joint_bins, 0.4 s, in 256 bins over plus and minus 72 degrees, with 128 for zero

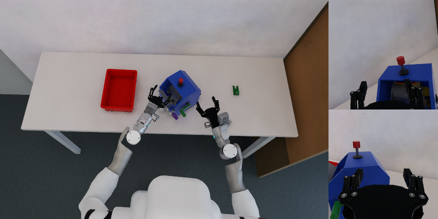R joints 0 19 -13 -102 16 3 5, 545 -142 206, 93 37 5, 37 -93 3, 72. L joints -13 20 27 -95 -11 1 0, 574 65 232, 88 -46 7, -44 -87 -23, 72. Camera 30 42 1267, 40 1 -92, 5 -100 1

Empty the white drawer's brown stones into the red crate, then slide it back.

124 128 130 124 139 135 133 107 131 137 124 127 116 128 113 155
